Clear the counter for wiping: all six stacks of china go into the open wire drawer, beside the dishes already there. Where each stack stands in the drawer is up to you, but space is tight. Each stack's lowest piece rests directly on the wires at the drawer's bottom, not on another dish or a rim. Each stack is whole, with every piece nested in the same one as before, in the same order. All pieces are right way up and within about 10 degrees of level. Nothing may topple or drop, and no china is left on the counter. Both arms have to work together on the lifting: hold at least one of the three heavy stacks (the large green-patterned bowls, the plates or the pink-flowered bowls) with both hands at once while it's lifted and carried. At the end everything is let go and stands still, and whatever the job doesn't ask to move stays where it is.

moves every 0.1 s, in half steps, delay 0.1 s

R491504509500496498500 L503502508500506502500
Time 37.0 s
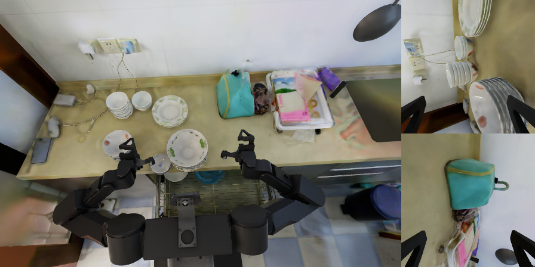C563 R543710352496537593498407537099e615718288 L420711342494538592504592462099e355719270

R477506516500488496500 L509512515496510502500
R464512534499482492500 L510514527496516504500
R453514547497476490500e479498549 L515514539494522506500e499486514
R444516554495472490500e474494556 L519518545492524505500e502486526
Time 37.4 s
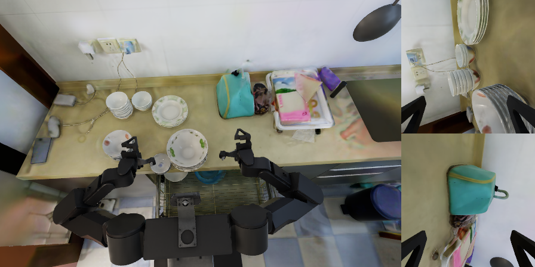C563 R538712355490539592489408537099e614718291 L423712345504539592497592461099e355719271

R446516556495472486500 L522518552491526507500
R461510539496482494500 L514516535492516503500
R459508535494480494500 L520512535492518503500
R453510537493472485500 L530516536489528507500
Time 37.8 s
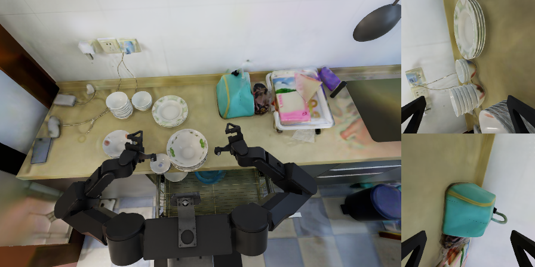C563 R530716364478543587474411538099e609717300 L427714353517543589486590459099e356717277

R445500544493468487500 L535510547488528505500
R447500540491468487500 L533508546486528505500
R454498533489470485500 L535506543488528505500
R452494529489470487500 L533504538486528505500
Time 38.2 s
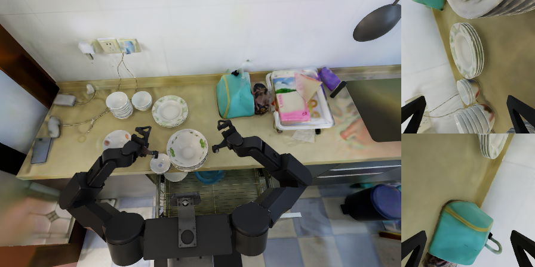C563 R522718370465553577455418535099e605714309 L434715360533550580472586458099e359715285

R454488521489470487500 L538504533483530507500
R457488513487470485500 L538496533485528507500
R459482507489470485500e483422541 L542494527485530507500
R462480499487468487500e489410535 L543496521483530507500e516440551
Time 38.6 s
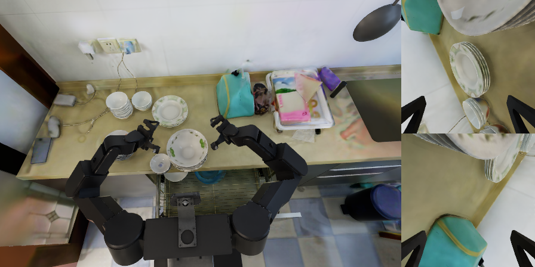C563 R514717372455564563440427531099e600706317 L442714365546559567457580458099e364710296

R477480490489470483500 L543492515483532507500e511424545
R485480483487474485500 L533492514487532513500
R482478471489474489500e497420508 L534492504487532509500
R481476463491474491500e502418502 L540496497488536505500
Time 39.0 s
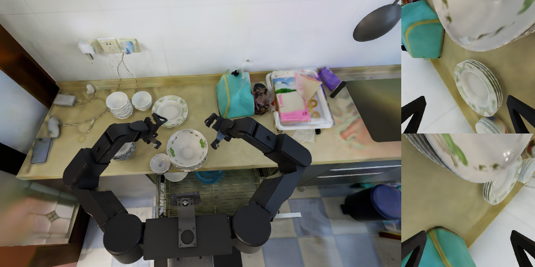C563 R509714369449574545427435524099e598693322 L450711368556567549443574464099e367698305

R493480453492478495500 L529496490492536503500e501430510
R500484450496482502500 L521498485494534502500e498438502
R500490442497482508500 L503506482496532500500
R495492435499482512500e535484464 L493510479494532494500
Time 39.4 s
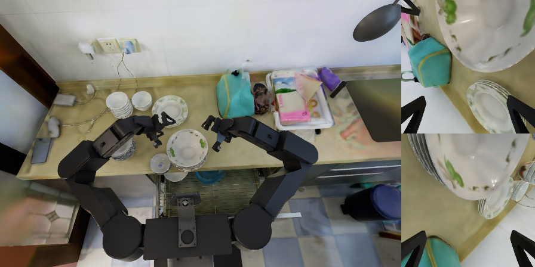C563 R506711361444576533424437517099e600684321 L459708365567568529435573480099e368687308

R501498436497486518500e541496455 L485514479495530492500
R506506440497490518500 L485512481497528490500
R503508458497492512500 L483512491496514494500
R499510460497492514500 L481520491495510492500
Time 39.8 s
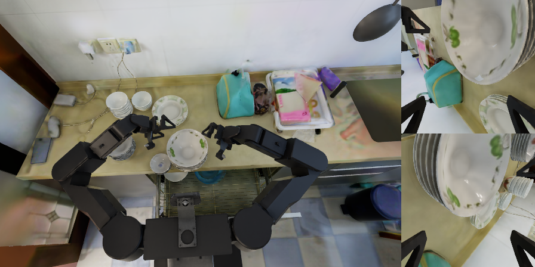C563 R506710351433569527431429513099e606684314 L459708360577563512437577495099e366685305

R495504464499494520500 L485520485495516488500
R505514462497494516500 L479530486493514489500
R504510472497494508500 L482526495492506495500
R499502480501496510500 L484522497494506496500
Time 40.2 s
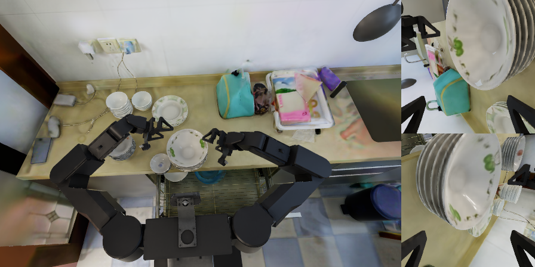C563 R505712346425562523439422513099e610688309 L458708357582557503443582503099e364687303

R497500480501496512500 L486520493494508494500
R504510476497496510500 L482526493492506493500
R502506478497496512500 L482524493492508493500
R501504484499498508500 L484520497494504498500
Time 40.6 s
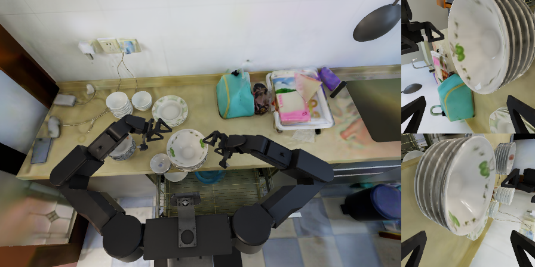C563 R505712343420556521446417512099e613690305 L457709356585553496447585507099e363689302

R501506484500498506500 L484522499494502498500
R497502480499496510500 L484520493494506494500
R501504484500496506500 L484524497492502495500
R503504488 L486520501494498500500
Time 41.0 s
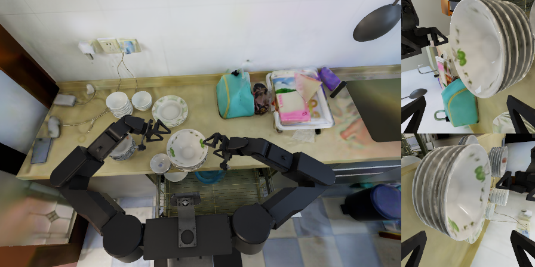C563 R505713341416551519451414513099e614692303 L456709355586550492451586509099e363690301

R500496494 L490512501
R501496492 L492512499
R500496494 L492512499
R500496494 L492512499
R500498496 L492512499
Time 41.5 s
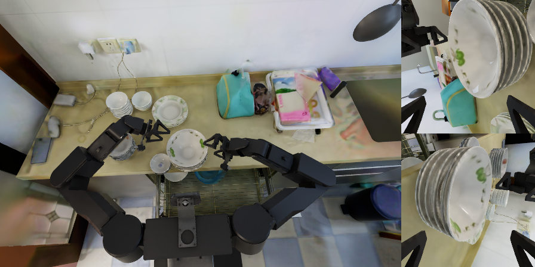C563 R505714340416551519451414513099e615693302 L455710355586550492451587508099e362691301

L496508500
L498506500
hold
hold
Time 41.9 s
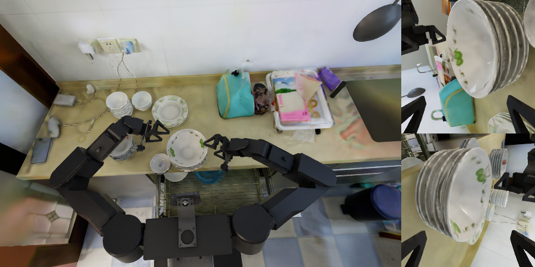C563 R505713340416551519451414512099e615692302 L455711355586550491451587507099e362691300

hold
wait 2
R498514498 L500516500
R498526496 L498530500
R497546490 L498550498
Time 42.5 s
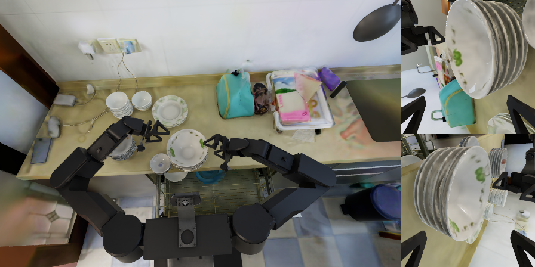C563 R505714340416550520451413510099e615693301 L455713355586550491451587507099e362692300

R497552490 L498556498
R493562487 L502560496498502500500
R491562489 L504558496
R484560493 L512556495498508500500
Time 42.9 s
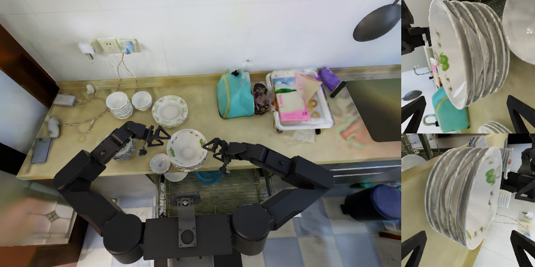C563 R504721340416550521451413510099e615696301 L454722354586550490451587508099e362696299

R474560496 L523552492500514500500
R466552500 L535542490498518500500
R456542499494498502500 L543532487498520498500
R457532507 L541522489500520498500
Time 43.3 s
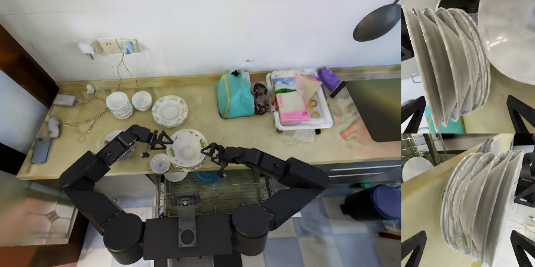C563 R501732339416551520450414510099e613702303 L457734352585550483451586512099e365701302

R459528509 L539520489498520500500
R464522505 L533512492500516500500
R470518506 L530506494500514498500
R480514503496498500495 L518500497500508498495
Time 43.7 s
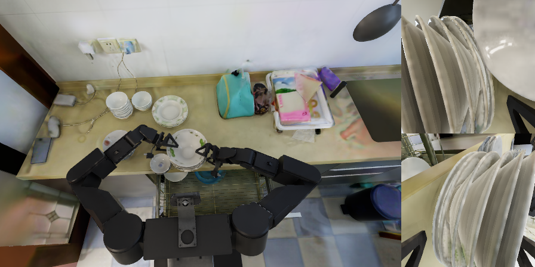C563 R495735340416550520451413510099e608706308 L462737350582550473453586517099e369703306

R488512501496498500495 L514500501500504500495
R492510501498500500490 L510498499500502500490
R492510503498500500490 L510498499500502500490
R492510499496498500490 L510496499502502498490
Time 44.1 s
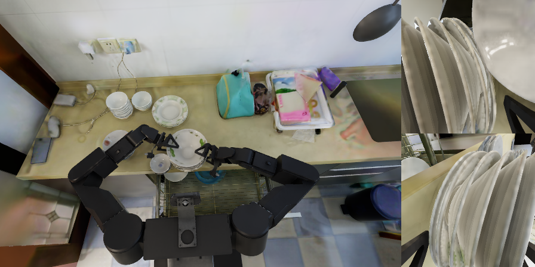C563 R494735340416550520451413510088e607707309 L463738350581550471453586518089e370704307

R492510501496498500490 L510496499502502498490
R492506499498500502490 L508496499500502500490
R494502500500500502490 L506498500500502500490
R494498498500498502490 L504496500502500500490
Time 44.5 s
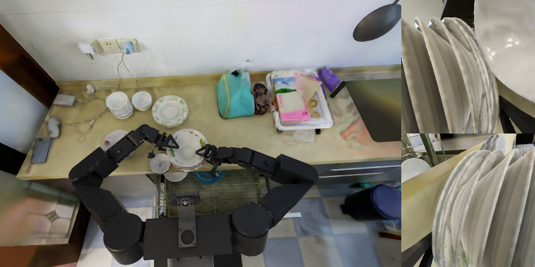C563 R494737340416551519451414512072e607707309 L464738350581550470453587518073e370704308

R496494500500498500490 L500498502502500500490
R496494500502500500490 L500496500500500498490
R496496500502500502495 L500498502500500500495
R496496498500498502495 L500498500502500500495
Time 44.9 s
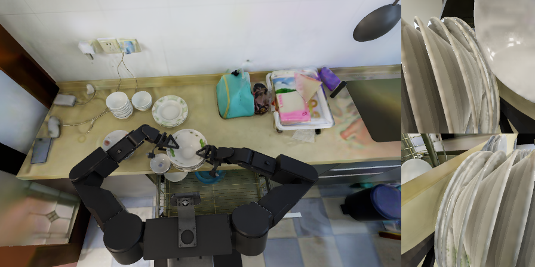C563 R494737340416551519450414512069e607708309 L464738350581550470453586518070e371704308

R496488498500498502495 L500490500500500500495
R496480500500500502505 L500484500500500500505
R496468500 L498472502
R498458502 L500458500
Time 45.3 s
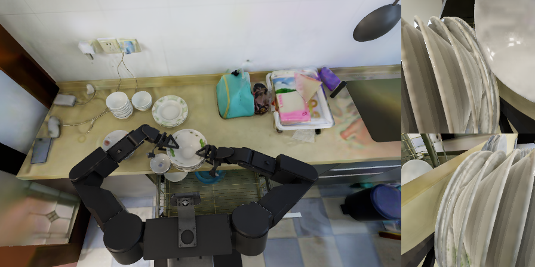C563 R494737340417552519450415514068e607707310 L464738350581551470452586517069e371704308

R500448504506500502500 L500448500
R497436508510500505505 L504436500506504494505
R495438508512498507500 L504436502511504493500e494464502
R495444508514498507500 L504442506513502493500e494466502
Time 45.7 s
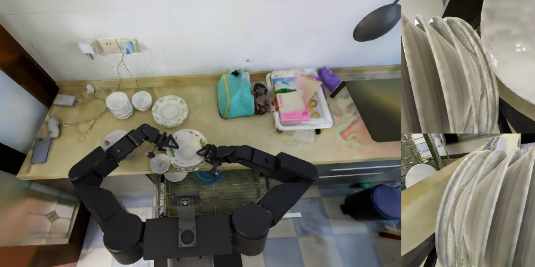C563 R494736340418555517447417518065e606705311 L464737349580551469450586513067e371702309

R494452506512498507500 L504450504510504495500
R494456504512498507500 L504454502508504495500
R494456504511498509500 L504454502508504495500
R494456504511498509500 L506452504511502493500
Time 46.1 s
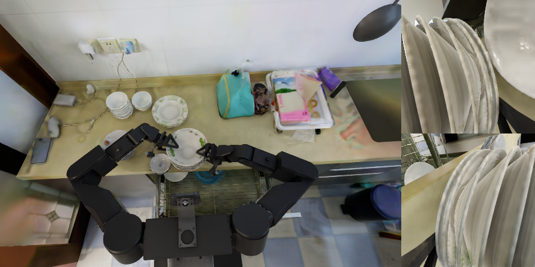C563 R495735340419556517447417517065e606705311 L464736349580551469450586513067e370700309

R496462502510498507500 L506458502509502493500
R498474502508500505500 L506472500506502494500
R500486502 L508484501
R500492500 L508490499
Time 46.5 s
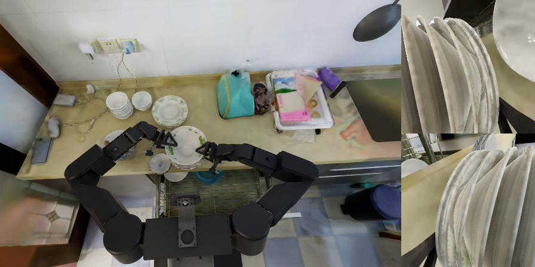C563 R494731341417553519449415513066e606704311 L463731350581551471451586516068e369698308

R500494500 L506492498
R500496500 L506494496
L506496498
L506496498
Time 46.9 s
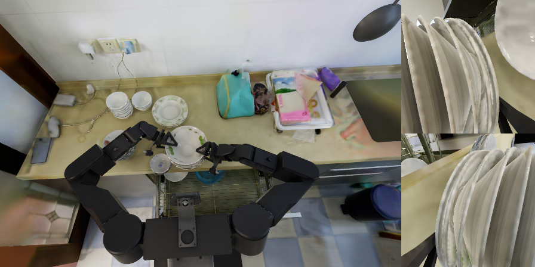C563 R494730341417552520449415513066e607703310 L463731350581551471452586517068e369698308

L504496498
L504498498
L504498498
L504498498
L504498498
L504498498
L506498498
L504498498
L504498498
R504496494500496500500 L509494487500498498500
R509492485500492500500 L514490475500494498500
R514488469500486500500 L517488451500490500500
R517488457500482500500 L521488435500486500500
R516494443500480500500 L520494421502488500500
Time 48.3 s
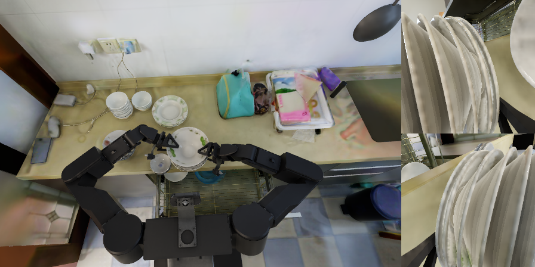C563 R497728338416552514449415510066e609701308 L466728346583551477451586512069e367697305

R512500437500482500500 L516502415502488498500
R508506438498482500500 L514508417498490498500
R504516436496484500500 L510518414498492500500
R501524434496486500500 L508526418498492500500
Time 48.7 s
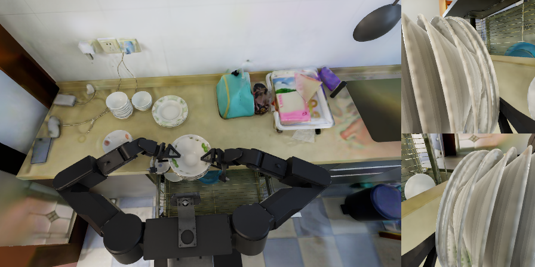C563 R500726329415552506448414504066e613698303 L468727334585551486450586509069e362697299

R499532426494484500500 L506532410496492500500
R498526448494488500500 L507526434
R498528448494490500500 L506530438498500500500
R498536444496490500500 L506536438498496500500
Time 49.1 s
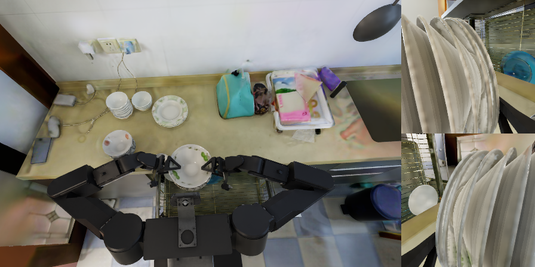C563 R501729319414552499448414499066e615699299 L469730321586551494449586505069e358699291

R497540434492490499500 L505540428496498500500
R497548428490488499500 L505546422494500500500
R499554428492488499500 L507554424496498500500
R501554428488490499500 L509554426494498498500
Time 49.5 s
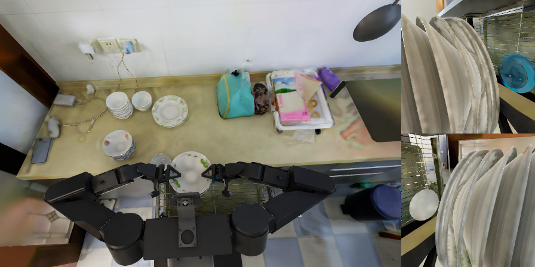C563 R501734312414551497449414494066e616701296 L469735312586552500448586504068e356701287

R507560428488490497500 L515560429492502497500
R510568437490490497500 L518566437494502500500
R512568441488492499500 L520566441492502499500
R520574447486494497500 L528572450492502497500
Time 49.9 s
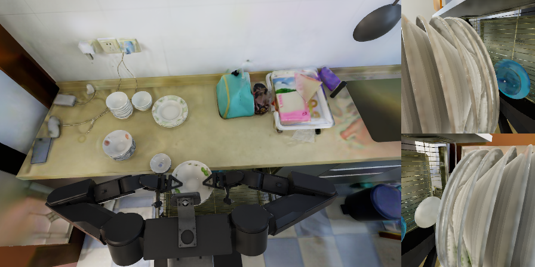C563 R503744305414551494449414492066e618704293 L470745304586552503448586503068e356707284

R527578460488496497500 L535576462494504498500
R524568466486498497500 L532568468490504497500
R530570466486498497500 L536568472490504497500
R534572470490496497500 L542570477496504500500
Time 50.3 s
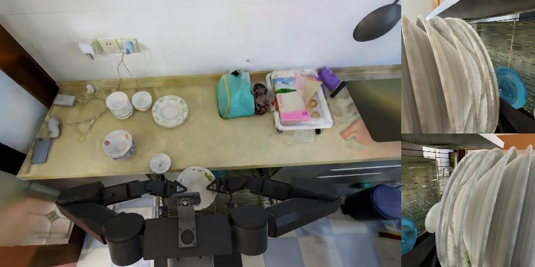C563 R507755303414551493450414491066e619705288 L475756301586551502449586502069e360716286

R534566470486498497500 L542566479494504500500
R534568466486498497500 L542566477494504500500
R538570469488498497500 L544568477494504498500
R534560466486498495500 L540560475494504498500
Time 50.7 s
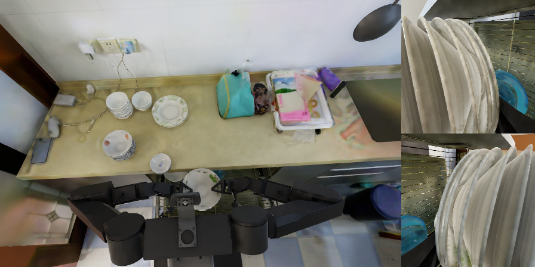C563 R514765304414551493450414490066e620705285 L482766302586551502449586502069e366725290

R537562462486498495500 L542560475494504500500
R539566465490498497500 L544564477
R535560464488498497500 L540558477
R533562462486498497500 L540562475
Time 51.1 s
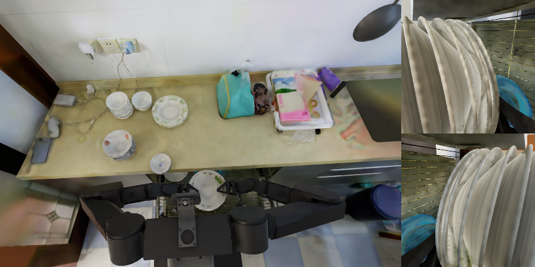C563 R521775305414551493450414491066e621706284 L489776302586551502449586501069e374733293

R537566464488498497500 L542564477
R529558462486498497500 L534556476
R525562460486498497500 L530560474
R527570462488496499500 L530568476
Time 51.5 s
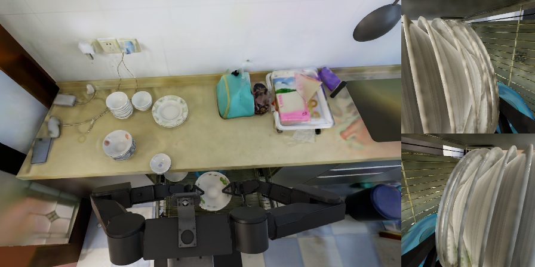C563 R528783305414551493449414491066e621707283 L496784303586550501450586501069e381740295

R523564462486498497500 L526562478
R521570457486498495500 L526566476
R521574457488496497500 L526572476
R527588460486498497500 L530586476
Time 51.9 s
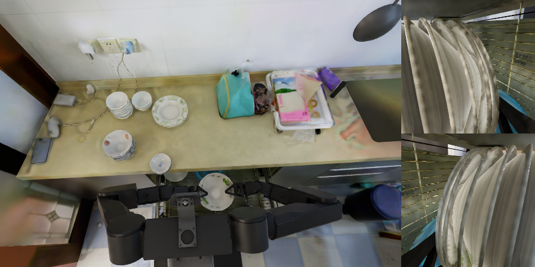C563 R533792306414551493449414491066e620711283 L501793303587550501450587501069e386745295

R523590456486498497500 L528586474
R517584455486496497500 L522580473e540530497
R513576455486496497500 L518572473e534526496
R509560453488496497500 L512558473
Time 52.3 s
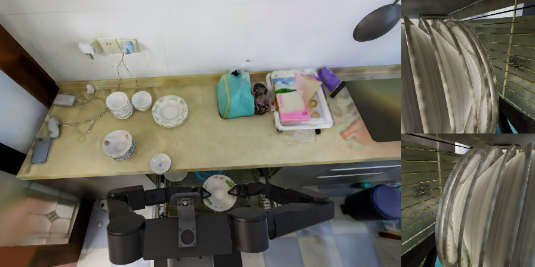C563 R538804307414551493449414491066e617718285 L506806304587550501450587500069e394751295

R504552450488496497500 L506550470
R500548448486496497500 L502546468
R498546448486496497500 L500542468
R498542448488496497500 L500538468
